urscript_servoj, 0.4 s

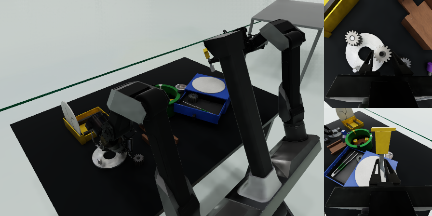R joints -20 78 -59 -11 60 -26, 418 -294 213, 64 65 -42, 71 -70 0, 10. L joints 8 88 -44 -6 -31 44, 359 298 47, 43 -40 -81, -70 -71 -2, 42. Camera -218 593 694, 61 -53 -59, -66 -75 0
servoj([-0.3557, 1.3630, -1.0302, -0.1993, 1.0479, -0.4537]) # right
rq_move(228) # right
servoj([0.1313, 1.5310, -0.7756, -0.0976, -0.5392, 0.7719]) # left
rq_move(141) # left

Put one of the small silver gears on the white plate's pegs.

rq_move(255) # right
servoj([0.1315, 1.5452, -0.7742, -0.1047, -0.5418, 0.7683]) # left
rq_move(255) # left
